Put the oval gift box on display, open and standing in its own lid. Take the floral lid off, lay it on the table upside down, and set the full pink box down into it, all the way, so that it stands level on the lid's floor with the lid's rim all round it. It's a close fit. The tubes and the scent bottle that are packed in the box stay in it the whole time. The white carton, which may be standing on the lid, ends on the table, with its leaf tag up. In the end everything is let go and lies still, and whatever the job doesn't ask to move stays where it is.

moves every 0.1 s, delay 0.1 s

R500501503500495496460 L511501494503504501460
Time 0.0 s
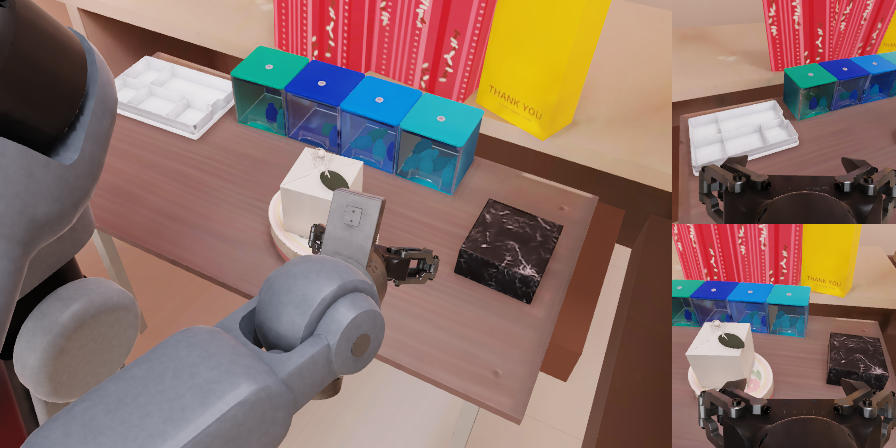C547 R516642376525557579595503468103e435596253 L386643465565557550563497422104e313607341

R499503507500490493460 L522502487506508502460
R498507511499483488460 L540504477511513502460e480479499
R499508514499478484460e542492491 L550504471514517503460e474476504
R499509515499476483460 L555507463513519504460
R500510515499477484460 L556505466514519503460
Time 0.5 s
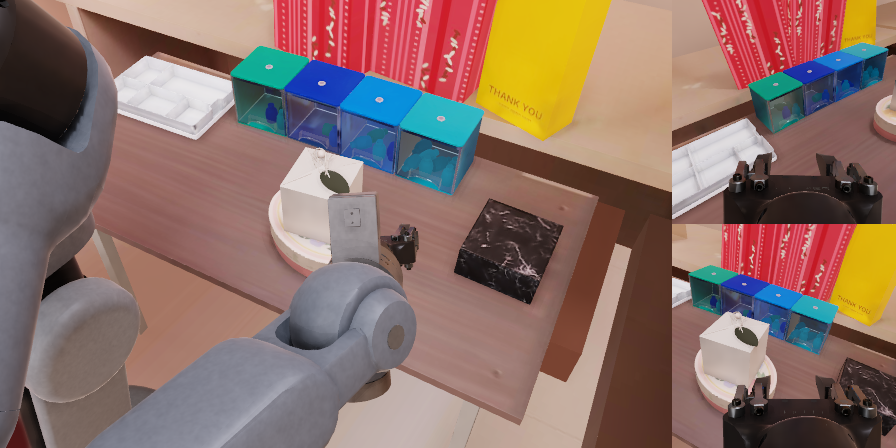C547 R515643382514553584598482495043e446594251 L402645456572552546545515412044e307603342

R500509515500477484472 L556504466514519502473e484500523
R500509515500476483485 L555504468515519503485e485506529
R501510515499477483500 L555506467515519503495
R501509516499477483500 L555505468514518503500
R500508517500477483500 L555506468514518503500
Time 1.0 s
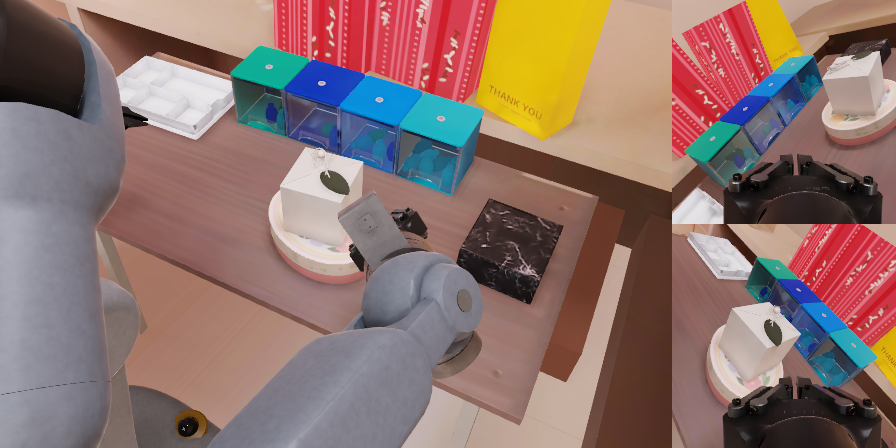C547 R514647391491552585578450539006e471593254 L433648438583546532509545411006e303608356

R500509517500477483500 L556505469514518503500
R500510518499477483500 L556507470514519503500
R500510519499477483500 L556508472514518503500
R499511523500479485500 L555511478513516503500
R499512527500482487500 L555513483512515503500
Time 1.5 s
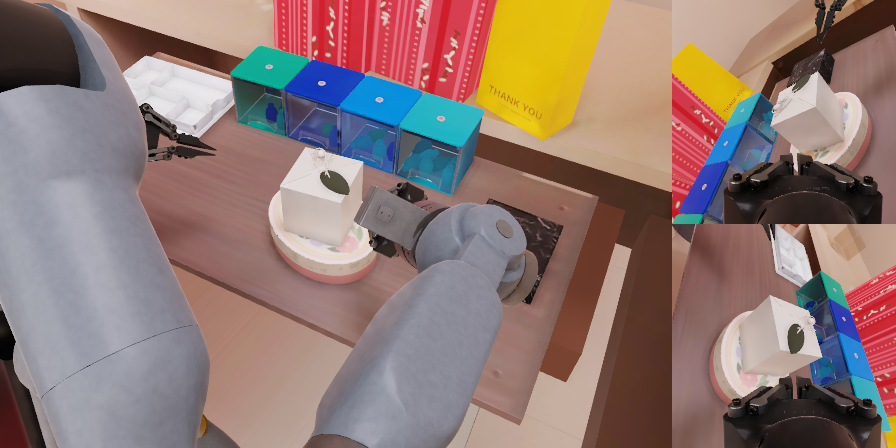C547 R513651400475558578541434563006e491592261 L459651425588544518482565426006e310621372

R498512525500490493500 L539513497506508502500
R498510522500497498500 L524512507
R499506512 L509509507
R500501504 L503505502
R501501500 L500502499
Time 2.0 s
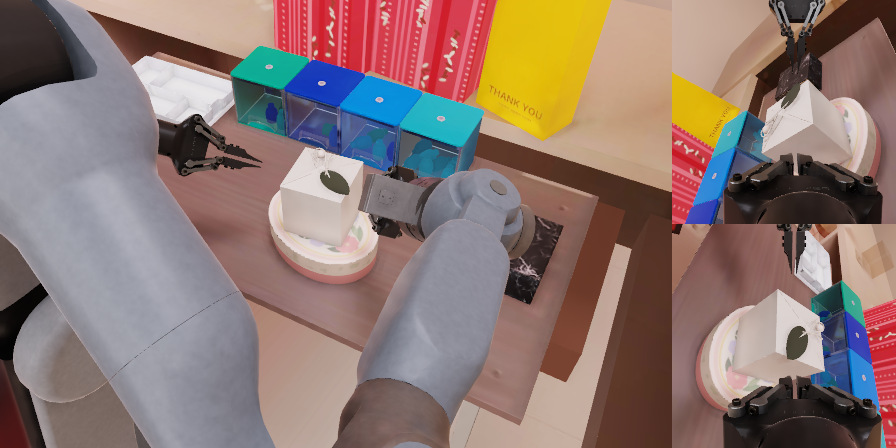C547 R511655409470560574526431567006e501595271 L473655425588545513474570433006e323631382

hold
hold
R501506505 L506506501
R500511510 L511511504
R499515514500501500500 L516516507
R499517517 L518519508501501499500
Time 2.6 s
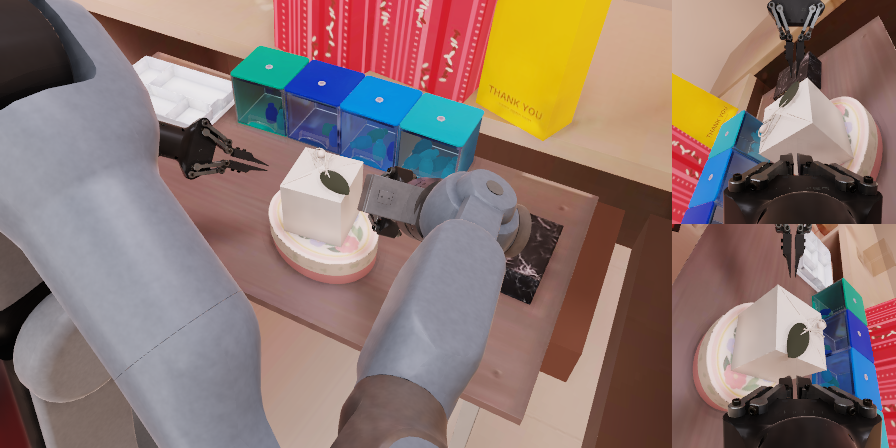C547 R511658412470560574526431567006e501598273 L476658426588545512474569433006e326632383

R496515517 L518518506
R495512515 L517517504
R497507508 L511508502
R494502504 L508502498e504502511
R490500504 L509499495e503501512
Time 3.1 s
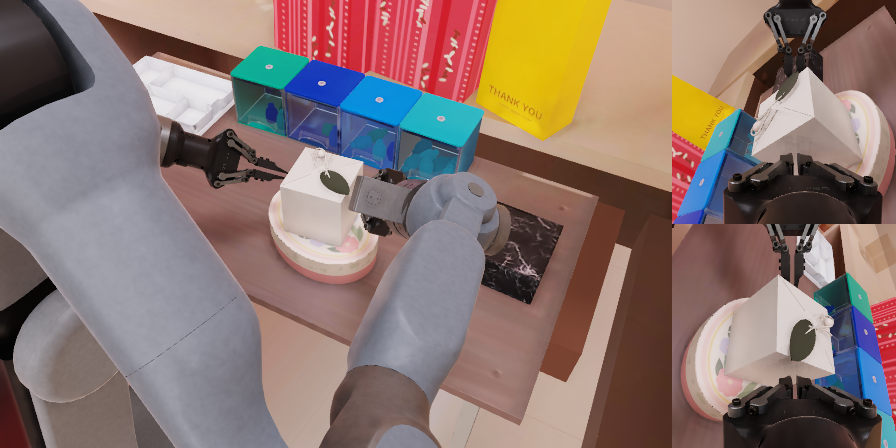C547 R510664418471560574527431567006e500605279 L484664428589544512474570433006e333635385

R486498504501499501500 L508498494499501499500
R486498502501498502500 L506497494
R487495501501498502500 L504495494
R488492501 L504492495
R489487502 L504487494e499499509
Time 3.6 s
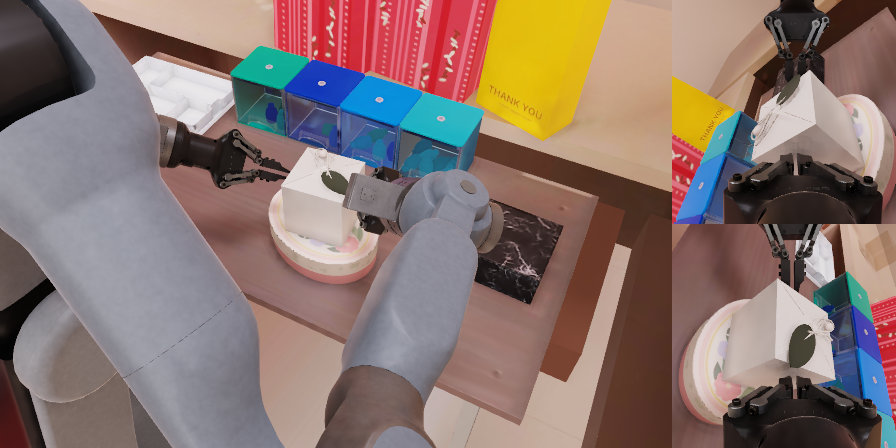C547 R508664419472561574528431567006e499605279 L485664427589544512474570433006e333635388

R489484502 L504482494e498499511
R489488502e505493498 L504486494
R489494501e503495499 L504492493
R489498501 L503495493
R489498501 L503495493
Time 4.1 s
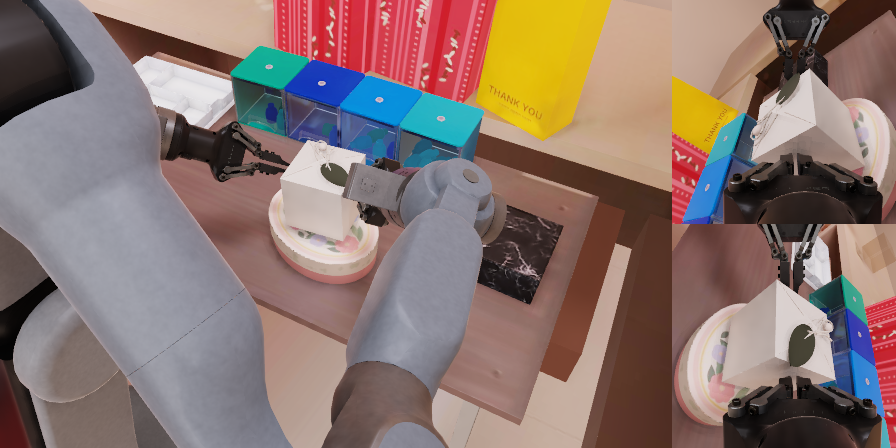C547 R508660419472560574527431567006e501603279 L485660428589545512474570433006e334636392

R489498501 L503495493
R489498502 L503495493
R489498502 L503495493
R489498501 L503495493
R499498503 L515494496500503498500
R509498506501500502500 L526494499500504498500
R525499509501502502500 L543493503499505498500
R534501511501502502500 L553494504499507498500
R539500513501503501500 L557494506500507498500e550504538
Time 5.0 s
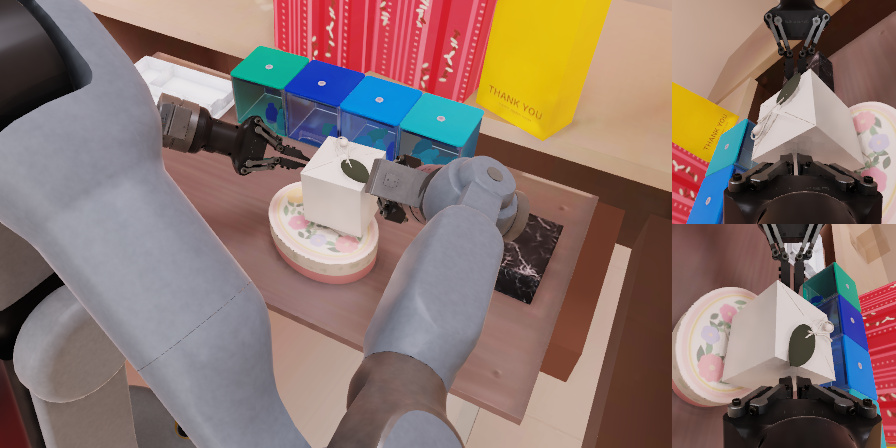C547 R521660422475560576530430565006e504604283 L499659432590544508472570434006e346638398

R538501513501503501500 L556496505500507499500e548499540
R537501514501503502500 L555497505500507499500
R537500514501503502500 L555497504499507499500
R532510513501502502500 L549508501499506499500e543490529
R526519513501501502500 L544517500500505499500e536487529
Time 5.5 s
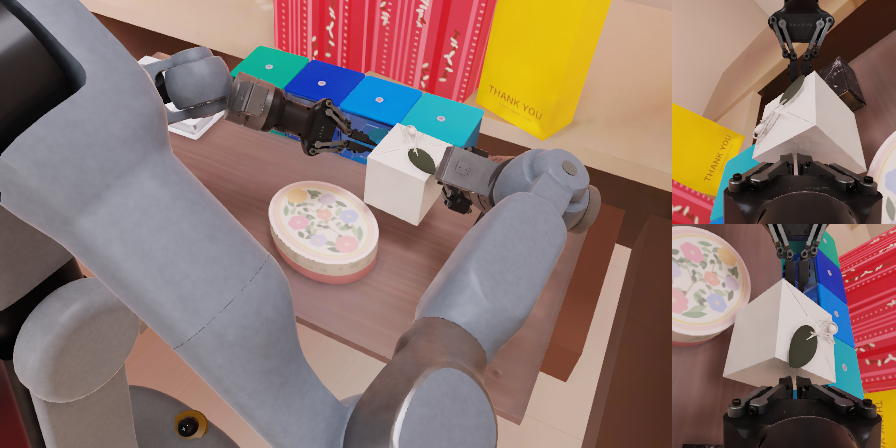C547 R544661426481560577535430563006e508607292 L522659438590543501467570437006e367637412

R509530510 L526529495500505500500
R497532507 L514530491499503500500
R490530505 L506528488
R490524505 L506522487e503496509
R489515506e501500503 L505513487e501494514
